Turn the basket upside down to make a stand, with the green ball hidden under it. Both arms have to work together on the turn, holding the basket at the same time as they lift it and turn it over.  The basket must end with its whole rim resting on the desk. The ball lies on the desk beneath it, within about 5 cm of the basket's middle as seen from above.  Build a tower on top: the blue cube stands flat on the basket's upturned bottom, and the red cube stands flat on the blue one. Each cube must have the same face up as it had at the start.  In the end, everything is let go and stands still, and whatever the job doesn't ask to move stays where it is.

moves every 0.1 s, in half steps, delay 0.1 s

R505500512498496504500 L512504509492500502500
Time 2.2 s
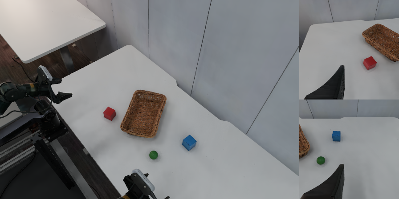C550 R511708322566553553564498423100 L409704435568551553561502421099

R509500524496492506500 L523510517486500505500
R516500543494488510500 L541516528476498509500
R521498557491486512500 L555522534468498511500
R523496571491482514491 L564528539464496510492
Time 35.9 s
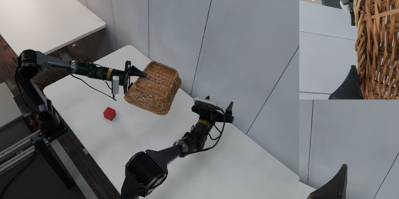C550 R577687402559505581579475444091 L501689424597507478488597480066

R488480499487510513495 L503570470514496511490
R482480501485512517500 L506586462515496515490
R486478499491508512500 L503574472511498513490
R478480499489506514495 L505576472511498515490
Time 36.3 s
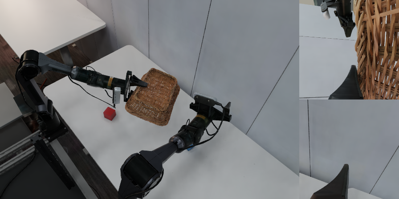C550 R574688402562520576578478442086 L501700419597516482482598488066

R468482499485506515495 L509576468513498515490
R462482500483506517500 L512582462515498515490
R450484498481506521495 L512588460517498517490
R440488495479504525495 L512590458517496519490
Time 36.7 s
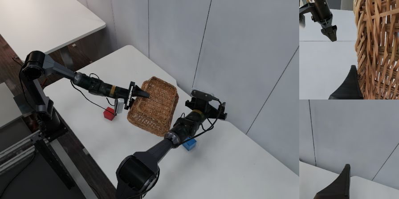C550 R568689403560534572580481443080 L503710414596524484475597495066

R450488494483504521500 L509572468513498515490
R442488491479500523500 L509564472513498513490
R430492491477498527500 L511558472512498511490
R416494488475496533500 L511540478510500506490
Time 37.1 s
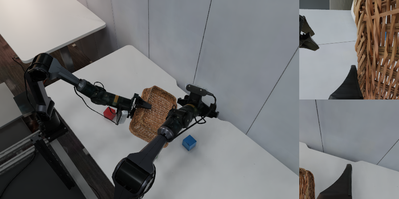C550 R559691402555553565581485444078 L504721408593534487466594502066

R419494484475496533500 L507522488506500502490
R439492487483496523500 L506506498
R448492488487496519500 L504500500
R456492490489494516500 L504502498
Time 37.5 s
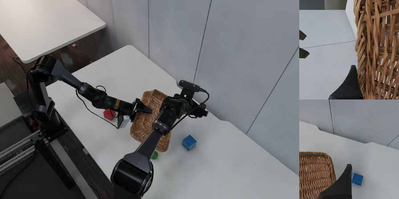C550 R548693400544570557584491446078 L504723407593536489464593503066

R460488490489494516500 L504502498
R464488492491496512500 L504502498
R476488497496496508500 L504498498
R480494499498496506500 L502496498
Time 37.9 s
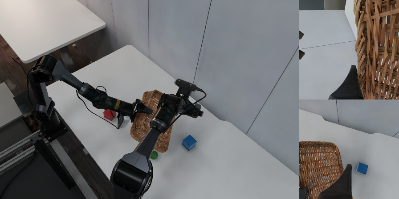C550 R542692398537577552585494448078 L505724407593536488464593504066

R484492499498498506500 L502496498
R482492501498496506500
R482492501498496508500
R480494501498496508500
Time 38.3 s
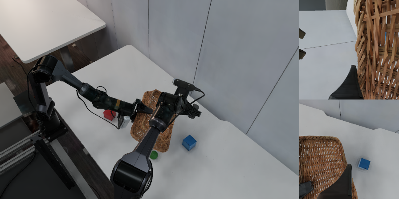C550 R539693397534579551586496449078 L505724407593535488465594504066

R484494501498496506500
R490492502
R496490504
R498490504
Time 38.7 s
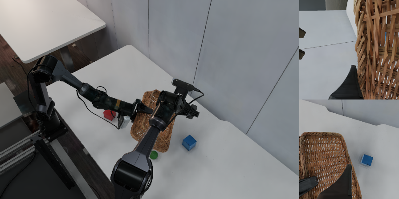C550 R538693397531581549586498449078 L505724407593535488465594504066

R498490506
R498490506
R500490504
R500494502
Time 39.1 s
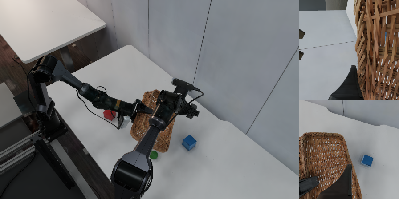C550 R537692397531581550587498450078 L505724407593535488465594504066

hold
hold
hold
R504512502498504500500 L499508484
R508522506496506502500 L498516466
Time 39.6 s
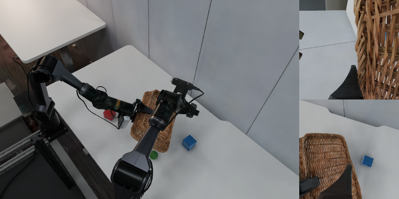C550 R537692398531581550587498450078 L505724406593535488465594504066

R512536509496508504500 L496526448502502500490
R518544509494508504500 L495536440
R522550507494510504500 L493546436504500500490
R526556505494512506500 L493552434
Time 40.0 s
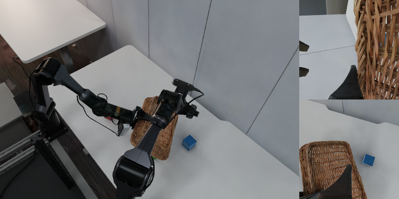C550 R538698399529583547586499448078 L505728396593534487466594505066

R522546503494510504500 L492542452
R526548501494510504500 L494546456504500500490
R528552501494512504500 L496552456
R526548501494512502500 L496548460
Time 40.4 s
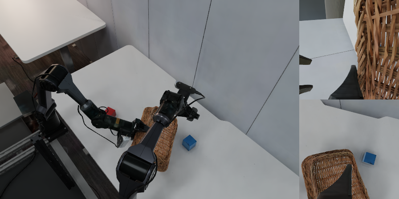C550 R541705401529586543583500445078 L504737387593535488466594507066

R528558499494512504500 L497556468
R530568499492514504500 L501562476
R534576500492516506500 L503564486
R534582500490516506500 L502564494
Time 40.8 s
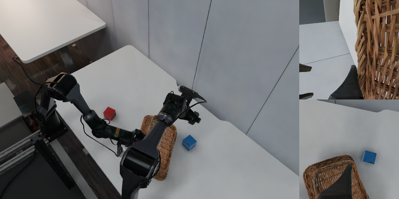C550 R544715401529588537580500440078 L504748383593535488465593509066

R534582498492516506500 L500552498
R532580497492516506500 L502542498
R532578497492516506500 L502528496
R532578495492514506500 L502520494
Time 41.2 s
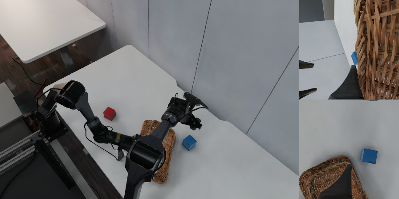C550 R548727402527591531575500434078 L504756383593535490466594508066

R530580493492514506500 L498514496500502500534
R530580493492514506500 L496512496500502502534
R526576493494514504500 L490516498500502508526
R524574491494514504500 L486524497501502514506
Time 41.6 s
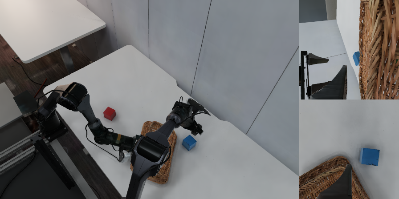C550 R551740402525594524570499429078 L505756383594533490468594508098

R522568491494512504500 L478534499503502522500
R518564491494512504500 L470542501507504530500
R516556491494510502500 L466542502506502534500
R514548493496510502500 L464540506506502534500
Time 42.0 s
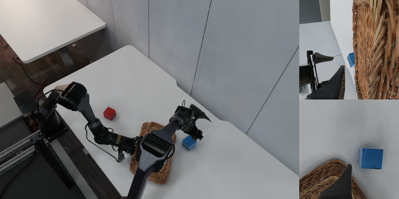C550 R553751401524595519566499425078 L502760383590542490459591510098

R512540493498508500500 L460540508507502532500
R512534493498506500500 L458538508507502530500
R510522492 L447530512505500522500
R508514492 L437524513503500516500
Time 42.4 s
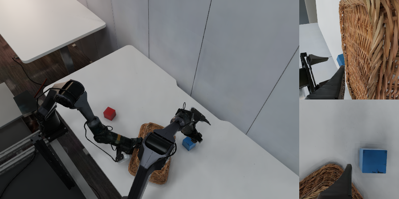C550 R554756401523596518564498424078 L498764384585552491449585513098

R506508492 L431512515501500514500
R506506492 L435500515502500510500
R506504492 L439472515501500512500
R506504492 L439450515501500516500
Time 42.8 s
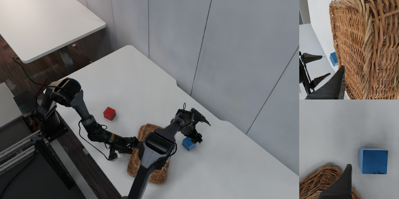C550 R554756401524596518564498423078 L489763386583556492446583514098

R504504492 L441452525499496524500
R502504494 L438470535495492530500
R502502496 L438494551490486536500
L439504561486480537500
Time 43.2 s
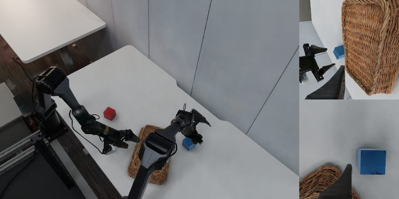C550 R555757400524596517564498423078 L484752390579561493439579510098

L441512569482476537500
L441518571480472539500
L439524573476470539492
L439526571474468539492
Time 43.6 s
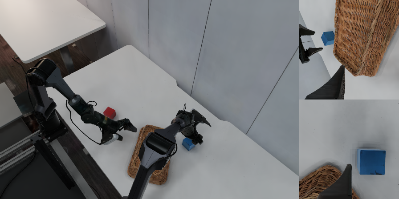C550 R555757400524596517564498423078 L478751402570572499429569491095

L437526571472466537491
L437526569472466537495
L435528567472466537493
L435528565472466537495
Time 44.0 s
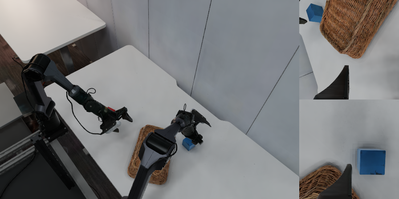C550 R555757400524596517564498423078 L472752415559581502424556467084

L435526561470464537493
L435522561472464535495
L435520561473464533500
L435518559473464533500
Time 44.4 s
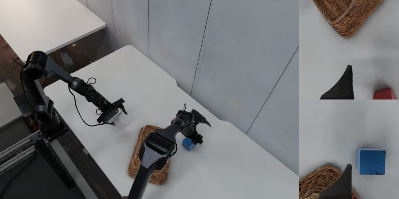C550 R555757400524596517564498423078 L465755427547588501427539444078

L435518555471464531500
L438516551471464529500
L438516545471468529500
L440518535473470527500
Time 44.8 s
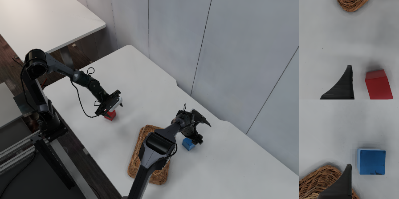C550 R555757400524596517564498423078 L459755439538593499438525426078

L449518520477478523500
L451518512479484521500
L454518508481486519500
L456518506481488519500
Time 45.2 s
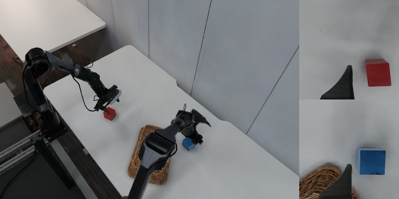C550 R555757400524596517564498423078 L455756445533594496447515417078

L460516500483490517500
L466514494485494515500
L466514493485496515500
L466514494485496515500
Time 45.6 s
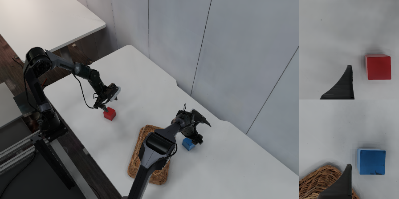C550 R555757400524596517564498423078 L453756448530595495452511413078

L464514496485494515500
L464514494485494515500
L466514491487496513500
L471514485487500511500
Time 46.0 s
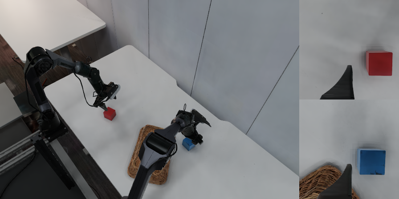C550 R555757400524596517564498423078 L451756450529596494455507411078

L473514483489502512500
L475512481489502512500
L475512481489502512500
L475512481489502512500
